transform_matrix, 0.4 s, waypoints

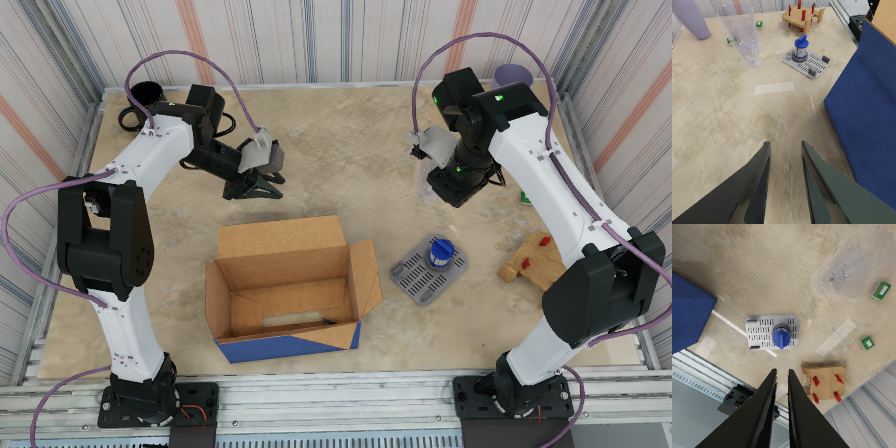R 291 -200 216, 13 4 -99, 63 -77 5, 12. L 356 101 155, -7 -76 -64, -100 9 0, 29. Camera -169 -2 936, 50 0 -87, -2 -100 -1
right matrix: 0.763 0.633 0.131 0.291 0.634 -0.772 0.042 -0.200 0.127 0.051 -0.991 0.216; gripper: 0.012
left matrix: -0.062 -0.996 -0.067 0.356 -0.642 0.091 -0.762 0.101 0.764 -0.005 -0.645 0.155; gripper: 0.029

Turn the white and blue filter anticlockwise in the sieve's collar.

right matrix: 0.741 0.669 0.057 0.281 0.670 -0.742 0.011 -0.209 0.049 0.030 -0.998 0.128; gripper: 0.034
left gripper: 0.030
